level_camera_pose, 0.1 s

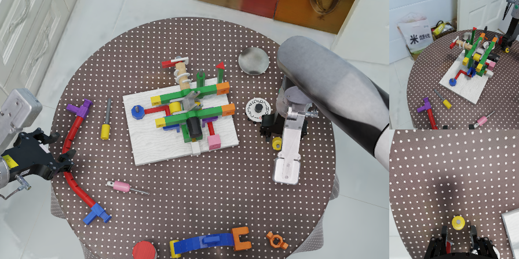R 171 1033 334, -1 99 -10, -99 0 15, 37. L -232 889 268, 48 73 48, 71 0 -71, 35. Camera 1075, 0 95 32, 100 0 0
R543758333499599490401500515037 L442722317548573548571500429035

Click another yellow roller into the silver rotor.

R543761333498599490401500514038 L442722317548573548571500430036
